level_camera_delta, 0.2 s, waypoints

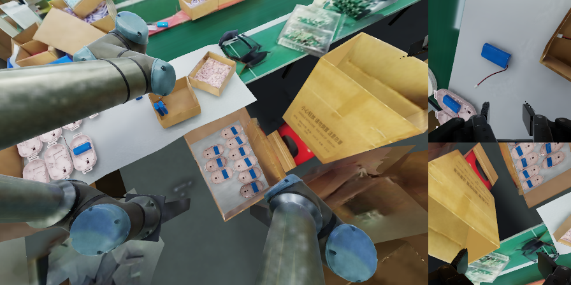R 390 210 238, 4 87 49, -100 -1 9, 88. L -385 513 412, -54 84 4, 69 47 -54, 45. Camera 646, -3 95 32, 100 3 0

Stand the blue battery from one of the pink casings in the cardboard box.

L438499505529481495499
